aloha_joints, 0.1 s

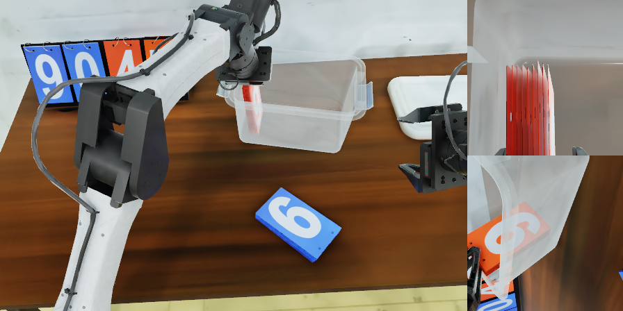R joints -25 64 52 -41 -38 65, 300 -255 210, 70 35 -62, -64 -8 -76, 73. L joints -27 134 127 -49 -6 -17, 534 -15 145, 54 -16 -83, -15 -98 9, 26. Camera -118 -8 700, 63 3 -78, 2 -100 -3
[-0.465, 2.335, 2.209, -0.857, -0.102, -0.304, 0.27, -0.438, 1.113, 0.914, -0.708, -0.658, 1.132, 0.74]

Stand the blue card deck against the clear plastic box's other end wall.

[-0.477, 2.263, 2.244, -0.922, -0.121, -0.307, 0.25, -0.438, 1.113, 0.914, -0.708, -0.658, 1.132, 0.74]
